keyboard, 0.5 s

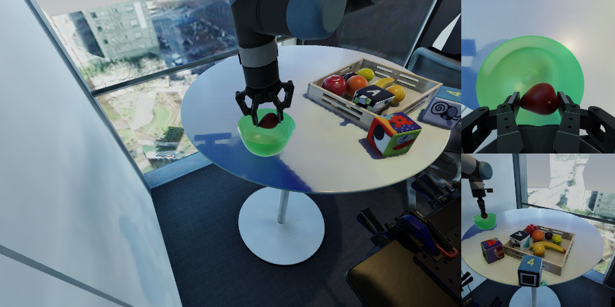R 63 354 460, 14 99 -2, 99 -14 -1, 47. Camera 463, -7 72 69, 100 9 0

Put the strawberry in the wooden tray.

> d55 r66 w24 i1 e12 j1 x40
